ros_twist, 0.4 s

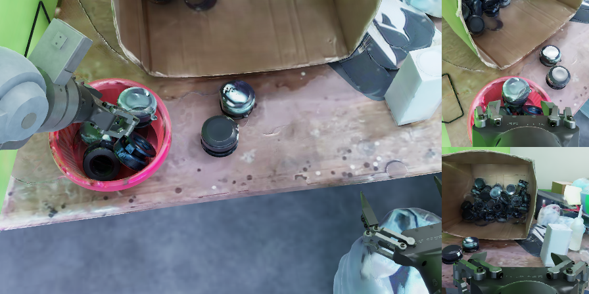R 421 -219 151, 95 12 -28, 13 -99 0, 103. L 575 158 150, 39 -30 -87, -66 -75 -4, 68. Camera 117 51 967, 42 -4 -90, -9 -100 0

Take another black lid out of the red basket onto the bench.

right_twist: {linear: {x: 0.000, y: 0.000, z: 0.000}, angular: {x: 0.00, y: 0.00, z: 0.00}}
right_gripper: {position: 0.103}
left_twist: {linear: {x: 0.046, y: -0.025, z: -0.049}, angular: {x: 0.26, y: 0.37, z: -0.56}}
left_gripper: {position: 0.068}
